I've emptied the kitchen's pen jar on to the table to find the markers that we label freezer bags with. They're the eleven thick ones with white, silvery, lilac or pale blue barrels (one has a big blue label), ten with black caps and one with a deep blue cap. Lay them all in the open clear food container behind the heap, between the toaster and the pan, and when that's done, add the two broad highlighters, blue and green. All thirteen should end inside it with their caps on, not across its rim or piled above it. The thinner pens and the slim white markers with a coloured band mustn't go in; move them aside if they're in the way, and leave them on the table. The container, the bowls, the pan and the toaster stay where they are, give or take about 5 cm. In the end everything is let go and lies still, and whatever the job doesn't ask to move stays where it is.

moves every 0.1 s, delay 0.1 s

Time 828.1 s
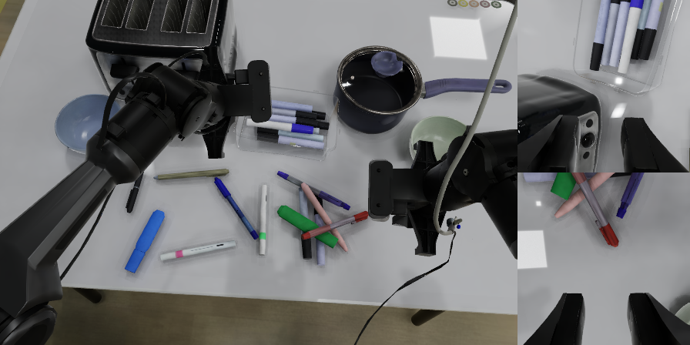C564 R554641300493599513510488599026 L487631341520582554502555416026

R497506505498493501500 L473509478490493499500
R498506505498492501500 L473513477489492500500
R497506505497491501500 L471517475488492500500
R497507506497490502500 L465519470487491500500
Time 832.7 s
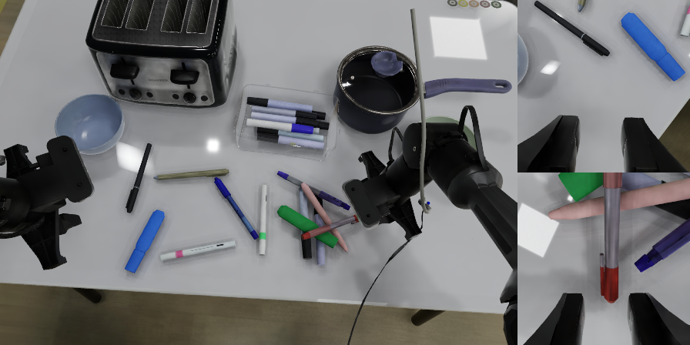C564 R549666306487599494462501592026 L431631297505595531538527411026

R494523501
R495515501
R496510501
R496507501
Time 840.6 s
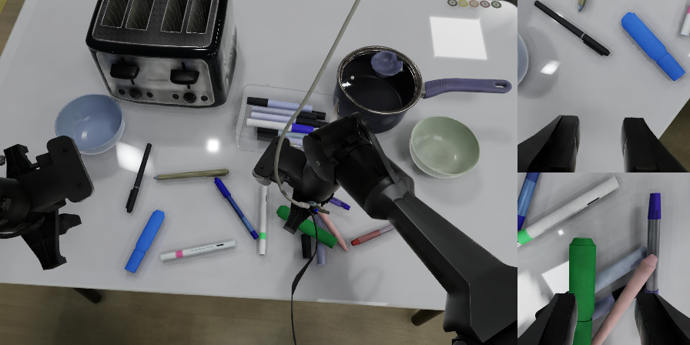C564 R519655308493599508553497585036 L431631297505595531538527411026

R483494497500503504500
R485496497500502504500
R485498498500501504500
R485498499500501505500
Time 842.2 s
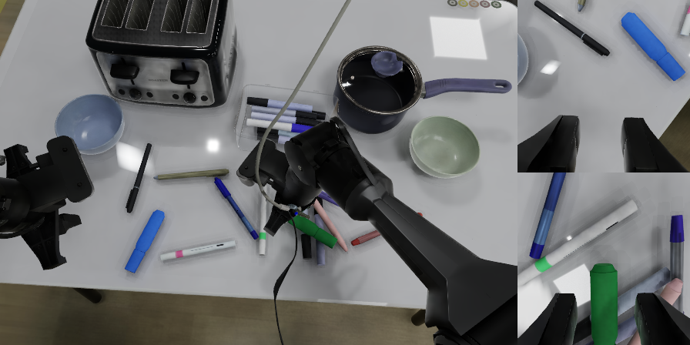C564 R513657307490599506557500582036 L431631297505595531538527411026

R500497501
hold
hold
hold
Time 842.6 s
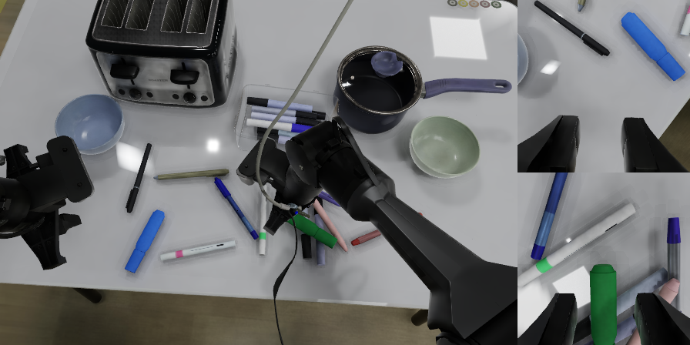C564 R513656308490599507557500582036 L431631297505595531538527411026

hold
R498515501
R496530502
R496536501
R497538499
R498536498497500499500
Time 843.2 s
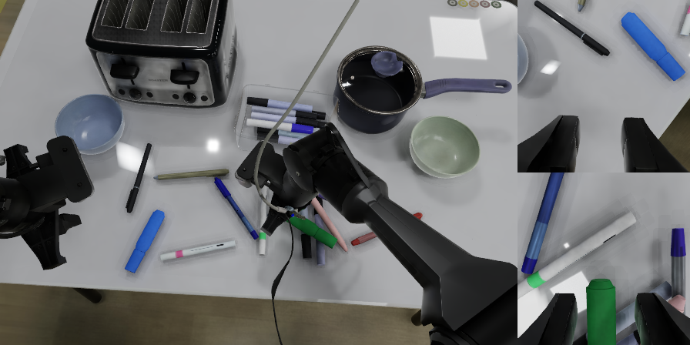C564 R511662309488599510558499582036 L431631297505595531538527411026

R499527498
R500521497
R502515497
R502513496
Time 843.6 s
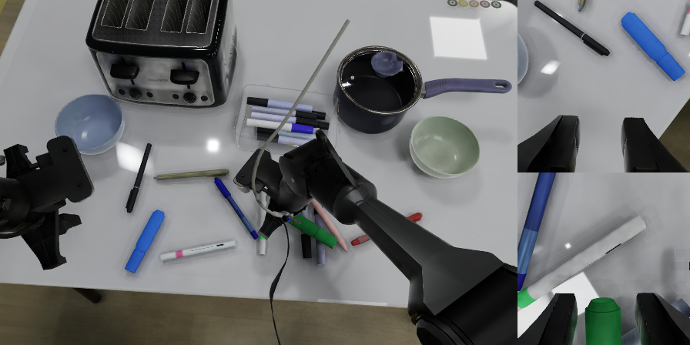C564 R510668310488599509558500581036 L431631297505595531538527411026

R503511496498499499464
R503510496498499498464
R503510496498499498479
R503509496498499498481
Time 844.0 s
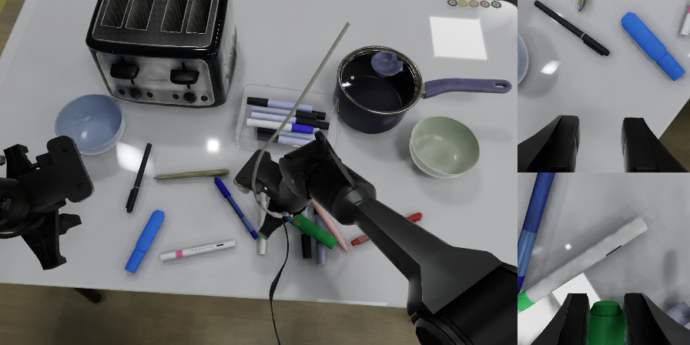C564 R510669310487599509558500581020 L431631297505595531538527411026

R503509496498499498481
R503509496498499498481
R504496495
R505484495
R506468494
R505452495
R503456499
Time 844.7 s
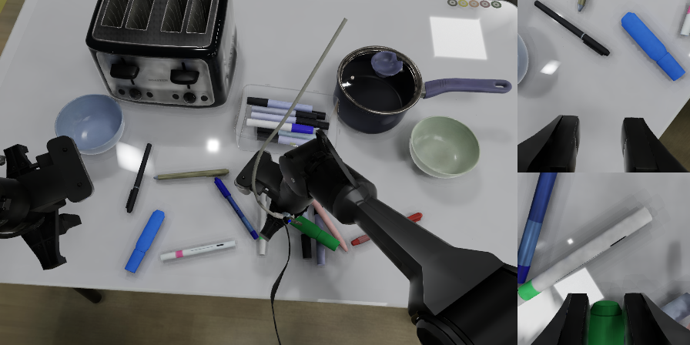C564 R511666308489599506558501582020 L431631297505595531538527411026

R502470501
R502484501
R501488501
R501488501
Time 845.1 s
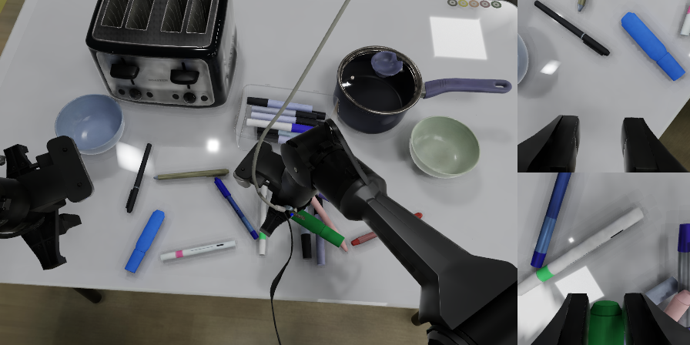C564 R511660308489599506557501582020 L431631297505595531538527411026

R501488501
R501490501
R501493501
R501497501
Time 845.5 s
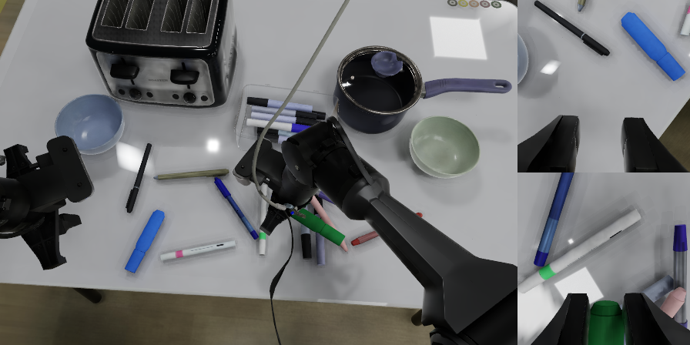C564 R511657308489599507557501582020 L431631297505595531538527411026

hold
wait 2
R515490508500497501490
R531479515501494501490
R541480519501491501490
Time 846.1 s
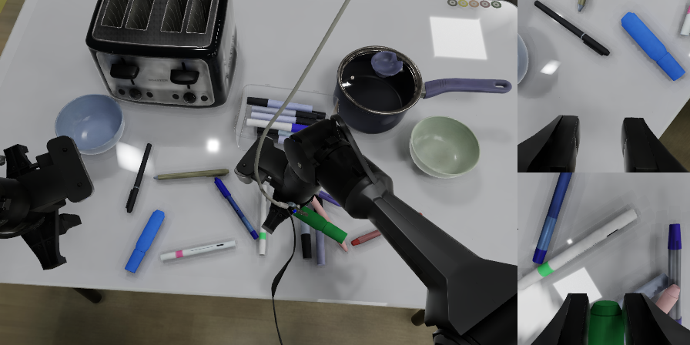C564 R513655309488599507556500583020 L431631297505595531538527411026

R542487519500490501490
R535495516500490502490
R533502516500490502490
R534505516500489502490
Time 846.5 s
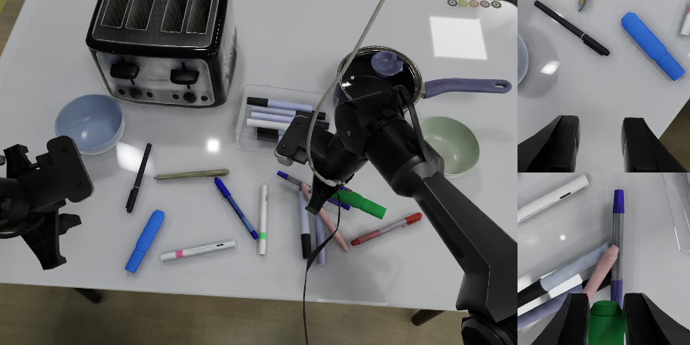C564 R527651315488599508547499588020 L431631297505595531538527411026

R532506515499490502490
R524521512499491502490
R516533508498493502490
R510540505498494502490
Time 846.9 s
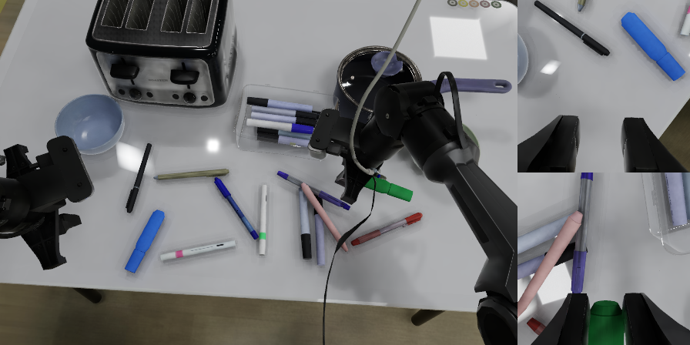C564 R538652320486599508537498593020 L431631297505595531538527411026

R505531504498496503490
R501528502499499503490
R499526501
R498526500
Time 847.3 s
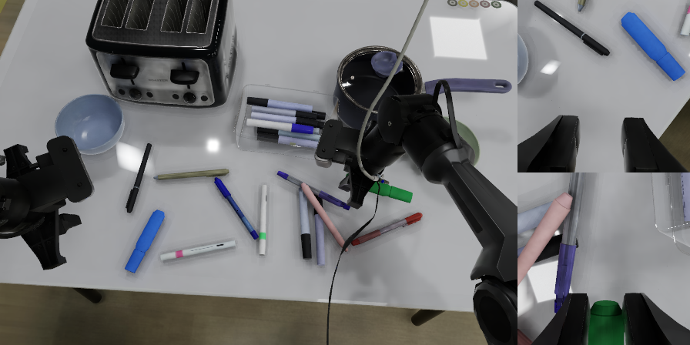C564 R540660321485599507533498594020 L431631297505595531538527411026

R498525500
R499522499
R499519499
R499518499
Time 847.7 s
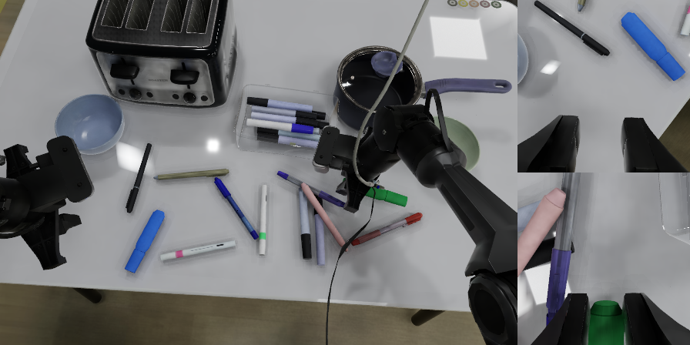C564 R540665321485599507533498594020 L431631297505595531538527411026

R499518499
R499518498
R499516498
R499513498498501501518
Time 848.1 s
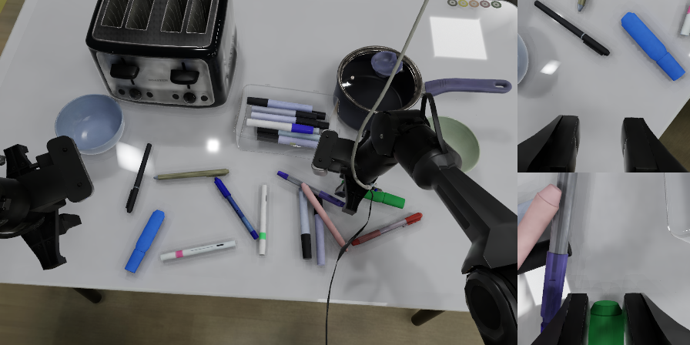C564 R540668321484599507533498594020 L431631297505595531538527411026

R499511498498501501518
R499509498498501501514
R499509498
R499509498
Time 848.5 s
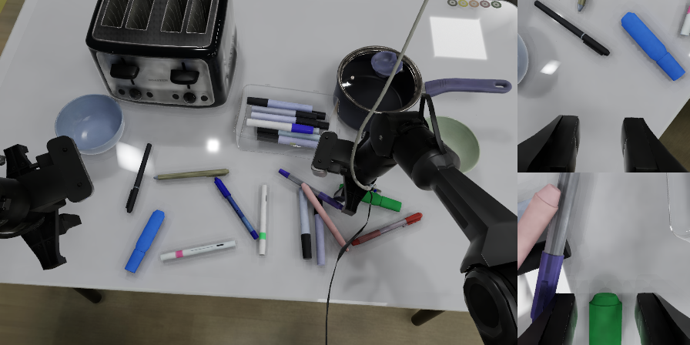C564 R540669321484599507533498594036 L431631297505595531538527411026

R499509498
R499507498
R499505498
R500502499
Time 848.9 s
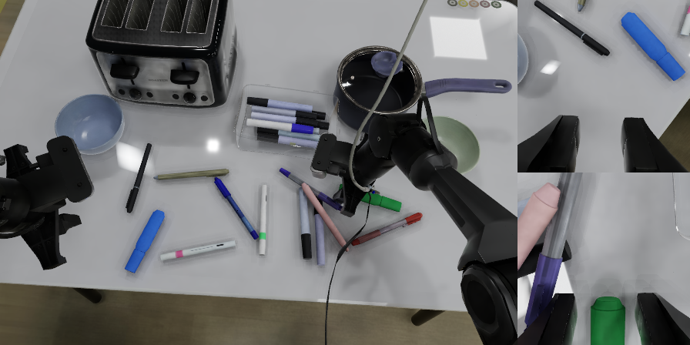C564 R540671321484599506534500594036 L431631297505595531538527411026

hold
hold
hold
R504480498499504500490
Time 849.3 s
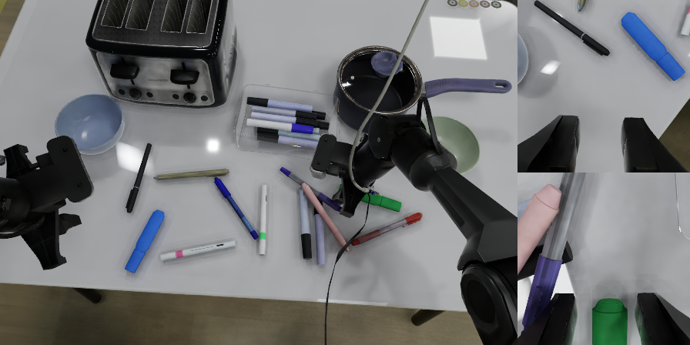C564 R540671321484598506534500594037 L431631297505595531538527411026

R507459497498509500490
R507449492497516499494
R505445488496521499500
R500459479496523498500
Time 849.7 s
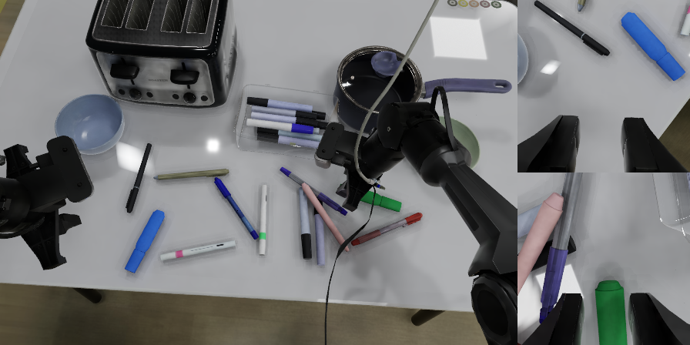C564 R541661320484598506544502590027 L431631297505595531538527411026

R494471472495524497500
R489484468495524497500
R487493465495523496500
R487499466495523496500
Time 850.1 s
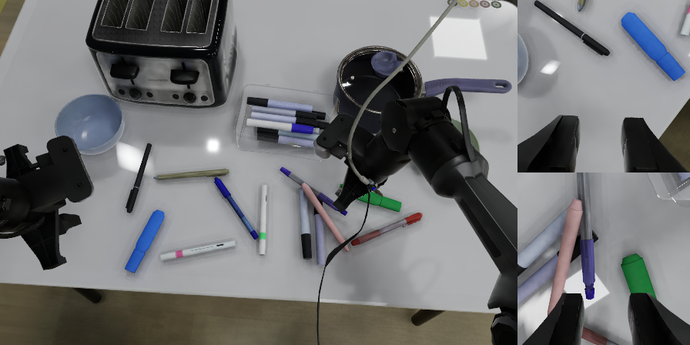C564 R538653312486599505567505574027 L431631297505595531538527411026

R488500468496524496500
R488501469496524496500
R488501470497524496500
R487502471498524496500
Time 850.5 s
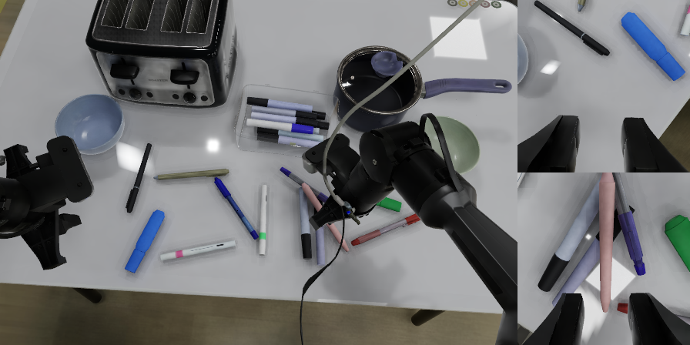C564 R533653301490600501585508552027 L431631297505595531538527411026

R487502471499524496500
R486502470499524496500
R486503470499524496500
R492502480500516496500
